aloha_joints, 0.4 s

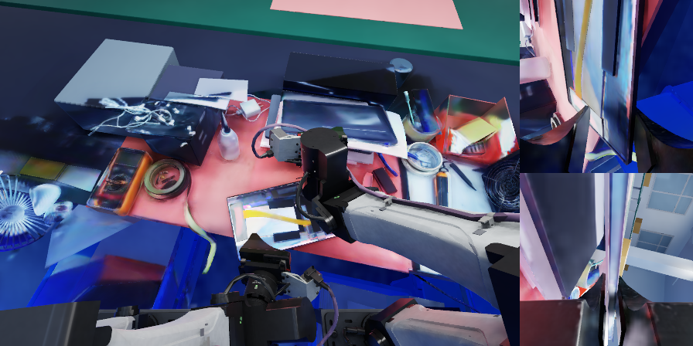R joints 27 90 33 35 36 -79, 394 -174 134, 94 -19 -30, 30 -1 95, 8. L joints -84 94 25 10 -51 22, 167 5 9, 81 -24 -54, -58 -12 -81, 44. Camera 61 -2 558, 47 0 -88, 0 -100 0
[-1.460, 1.644, 0.433, 0.183, -0.886, 0.377, 0.50, 0.469, 1.565, 0.574, 0.610, 0.636, -1.386, 0.09]

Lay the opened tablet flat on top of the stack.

[-1.460, 1.644, 0.433, 0.183, -0.885, 0.377, 0.49, 0.468, 1.559, 0.578, 0.651, 0.634, -1.383, 0.00]
